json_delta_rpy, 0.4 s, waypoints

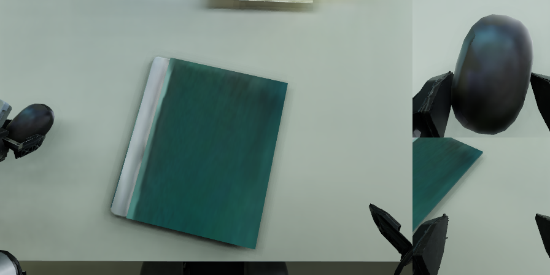R 165 -274 182, 72 36 -60, 39 -92 -9, 80. L 293 357 64, 50 -24 -83, -40 -91 2, 68. Camera 144 10 702, 21 0 -98, 1 -100 0

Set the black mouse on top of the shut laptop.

{"left": {"position": {"x": -14.1, "y": -154.7, "z": 9.4}, "rotation": {"roll": 0.0, "pitch": -1.3, "yaw": -28.1}, "grip": 0.78}}
